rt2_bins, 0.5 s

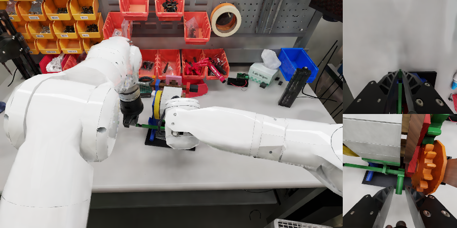R 507 58 71, 49 6 -87, 11 -99 0, 24. L 557 218 78, 7 0 -100, 100 -4 7, 7. Camera 85 38 672, 67 7 -74, 10 -99 0

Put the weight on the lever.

0 128 128 128 128 128 128 184 128 128 128 126 129 128 186
